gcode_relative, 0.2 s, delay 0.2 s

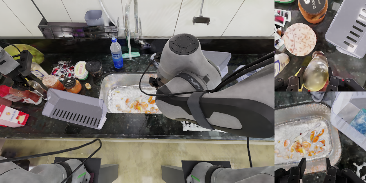R 391 -113 310, 21 -3 -98, -17 -99 -1, 44. L 407 559 299, -2 0 -100, -96 -27 2, 48. Camera 74 -3 863, 47 2 -88, 2 -100 -1

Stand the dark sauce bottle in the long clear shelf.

T1 G91 G1 X0.0 Y0.0 Z0.0 A0.0 B0.0 C0.0 S44.1
T2 G91 G1 X-0.1 Y0.1 Z47.4 A-0.1 B-0.1 C0.0 S7.5
